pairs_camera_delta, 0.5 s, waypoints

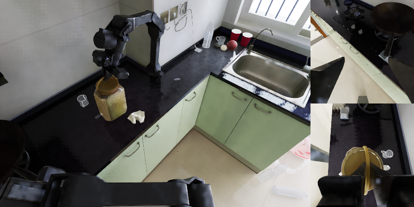R -224 -113 774, -45 77 46, -69 -62 36, 4. L -320 278 439, -74 44 51, -1 -76 65, 86. Camera 792, -1 -65 -76

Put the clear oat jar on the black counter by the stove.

R: position x=-16 y=+98 z=-72 rotation rx=-4.6 ry=+1.8 rz=-4.5 grip=-4 | L: position x=+0 y=+0 z=+0 rotation rx=+0.0 ry=-0.1 rz=+0.1
